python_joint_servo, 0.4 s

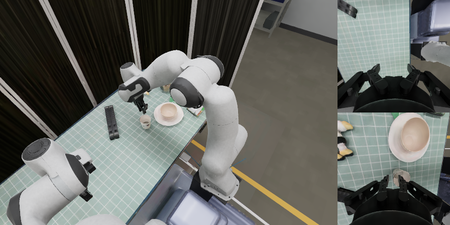R joints 2 19 -2 -117 1 127 45, 548 -255 116, -18 -1 -98, -98 2 17, 30. L joints -1 -40 -1 -154 1 113 44, 326 244 289, -3 3 -100, -100 2 3, 85. Camera -57 167 1049, 40 -45 -80, -75 -67 0
right.servo_j([0.030, 0.334, -0.040, -2.051, 0.010, 2.212, 0.787])
right.gripper.move(0.030)
left.servo_j([-0.011, -0.695, -0.018, -2.695, 0.014, 1.973, 0.767])
left.gripper.move(0.085)

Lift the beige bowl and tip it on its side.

right.servo_j([-0.044, 0.309, -0.077, -2.079, 0.008, 2.211, 0.676])
